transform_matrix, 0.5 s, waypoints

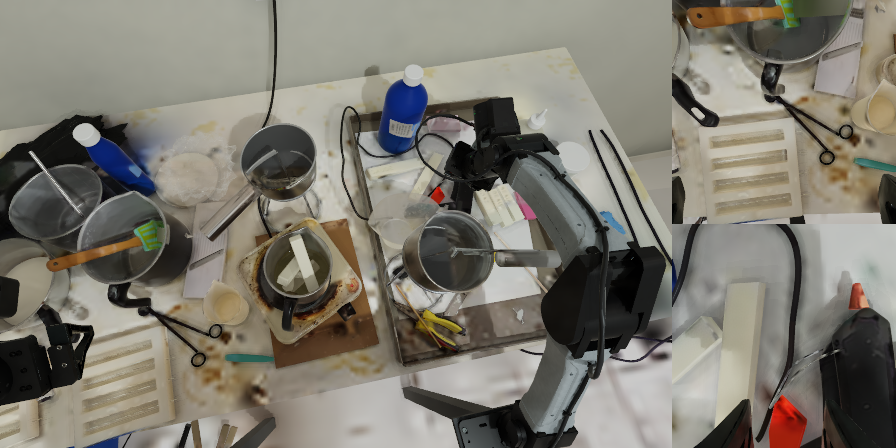R 520 -346 85, 39 -2 -92, -55 -81 -21, 36. L 278 355 310, 46 -1 -89, -1 -100 1, 98. Camera 180 4 794, 35 -8 -93, -20 -98 1
right matrix: 0.738 -0.552 0.389 0.520 -0.591 -0.806 -0.021 -0.346 0.326 -0.214 -0.921 0.085; gripper: 0.036
left matrix: 0.886 -0.006 0.464 0.278 0.000 -1.000 -0.014 0.355 0.464 0.012 -0.886 0.310; gripper: 0.098

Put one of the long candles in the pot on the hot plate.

right matrix: 0.631 -0.630 0.453 0.548 -0.680 -0.730 -0.068 -0.338 0.374 -0.265 -0.889 0.095; gripper: 0.039
left matrix: 0.886 -0.006 0.464 0.278 0.000 -1.000 -0.013 0.355 0.464 0.011 -0.886 0.310
